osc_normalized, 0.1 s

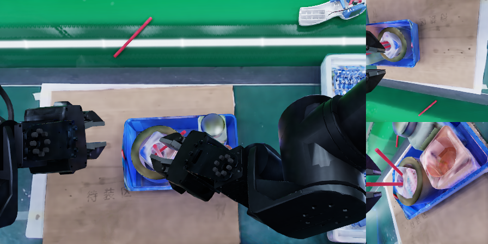R 279 63 159, 31 56 -77, -87 49 0, 24. L 293 161 227, 26 -22 -94, 96 7 25, 23. Camera 157 4 844, 24 5 -97, 1 -100 -4

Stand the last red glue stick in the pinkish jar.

[-0.023, -0.044, 0.069, 0.000, 0.000, 0.000, 0.55, 0.074, 0.013, -0.063, -0.030, 0.010, 0.067, 0.35]
